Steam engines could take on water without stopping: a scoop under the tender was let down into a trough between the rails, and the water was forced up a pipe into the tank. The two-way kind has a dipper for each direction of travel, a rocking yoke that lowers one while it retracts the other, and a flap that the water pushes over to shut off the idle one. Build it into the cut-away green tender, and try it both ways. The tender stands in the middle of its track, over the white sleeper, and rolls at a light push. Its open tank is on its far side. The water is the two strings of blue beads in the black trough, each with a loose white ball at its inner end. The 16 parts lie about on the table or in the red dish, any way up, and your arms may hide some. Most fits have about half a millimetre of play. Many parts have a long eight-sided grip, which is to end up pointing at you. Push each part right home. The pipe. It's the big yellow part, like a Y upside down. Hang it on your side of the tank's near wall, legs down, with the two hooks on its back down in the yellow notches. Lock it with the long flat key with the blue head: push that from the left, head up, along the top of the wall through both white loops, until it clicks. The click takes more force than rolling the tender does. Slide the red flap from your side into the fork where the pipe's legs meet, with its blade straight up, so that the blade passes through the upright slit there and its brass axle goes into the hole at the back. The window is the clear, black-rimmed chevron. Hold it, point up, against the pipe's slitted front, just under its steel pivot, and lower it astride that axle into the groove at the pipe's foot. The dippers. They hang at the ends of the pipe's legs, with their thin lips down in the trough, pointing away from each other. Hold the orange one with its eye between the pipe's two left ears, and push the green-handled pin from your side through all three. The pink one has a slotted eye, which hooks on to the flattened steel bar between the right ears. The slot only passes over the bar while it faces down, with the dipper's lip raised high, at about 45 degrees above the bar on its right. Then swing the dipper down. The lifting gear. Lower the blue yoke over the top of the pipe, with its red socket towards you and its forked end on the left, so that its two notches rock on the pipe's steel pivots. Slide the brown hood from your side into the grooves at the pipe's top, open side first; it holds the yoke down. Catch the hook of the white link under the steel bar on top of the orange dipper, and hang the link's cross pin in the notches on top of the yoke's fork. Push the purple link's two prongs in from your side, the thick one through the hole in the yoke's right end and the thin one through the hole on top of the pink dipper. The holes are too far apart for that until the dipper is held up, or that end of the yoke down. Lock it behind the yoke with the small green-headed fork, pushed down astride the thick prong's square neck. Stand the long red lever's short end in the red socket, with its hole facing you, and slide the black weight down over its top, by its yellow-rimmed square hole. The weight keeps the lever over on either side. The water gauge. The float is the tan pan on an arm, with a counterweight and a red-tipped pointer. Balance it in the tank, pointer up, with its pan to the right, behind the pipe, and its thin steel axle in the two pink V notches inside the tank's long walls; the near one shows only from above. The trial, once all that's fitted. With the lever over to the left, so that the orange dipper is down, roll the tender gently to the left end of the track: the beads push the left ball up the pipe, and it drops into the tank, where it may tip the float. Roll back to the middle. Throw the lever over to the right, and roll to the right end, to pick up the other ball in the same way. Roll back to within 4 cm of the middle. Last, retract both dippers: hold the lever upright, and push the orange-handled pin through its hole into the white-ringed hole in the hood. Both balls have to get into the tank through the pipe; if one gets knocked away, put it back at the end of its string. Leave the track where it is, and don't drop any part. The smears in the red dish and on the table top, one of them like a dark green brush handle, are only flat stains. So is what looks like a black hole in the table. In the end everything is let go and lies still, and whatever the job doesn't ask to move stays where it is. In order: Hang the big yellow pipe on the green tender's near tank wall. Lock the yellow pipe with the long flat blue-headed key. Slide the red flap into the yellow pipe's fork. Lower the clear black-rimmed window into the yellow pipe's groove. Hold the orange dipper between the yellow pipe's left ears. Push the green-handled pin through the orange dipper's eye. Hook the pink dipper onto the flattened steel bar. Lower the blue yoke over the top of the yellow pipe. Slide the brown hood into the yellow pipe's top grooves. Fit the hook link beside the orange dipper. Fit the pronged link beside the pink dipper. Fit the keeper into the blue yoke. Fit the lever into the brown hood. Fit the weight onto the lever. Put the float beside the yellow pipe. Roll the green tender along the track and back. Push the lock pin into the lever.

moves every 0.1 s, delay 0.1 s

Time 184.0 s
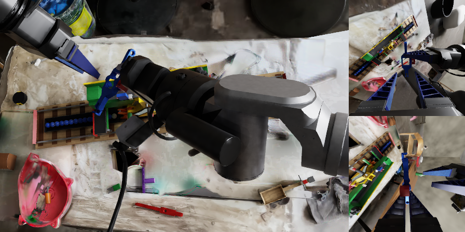C572 R450635315426549546457413524010e559582251 L444625308543588479576452455051e366577285

R501499502 L503504498
R502499502
R502499502
R502499502
R501499502
R501500501
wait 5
L501504498
L503507497
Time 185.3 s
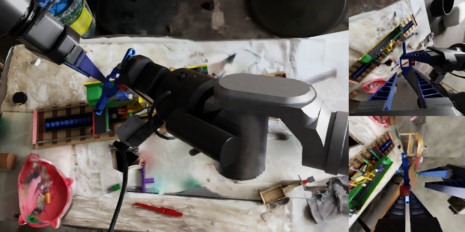C572 R450634315426549546457413523010e559582252 L445627307543588479575453454051e367578285

L503508497
L503507497
L502505498
L502505498
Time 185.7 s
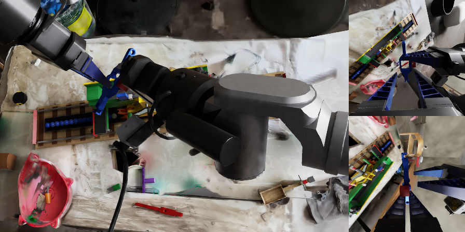C572 R450634315426549546457413523010e559582252 L446630306543588479575453453051e367579285

L502505499499499500500
L502505498e498498500
L501504499e498497500
L499503501
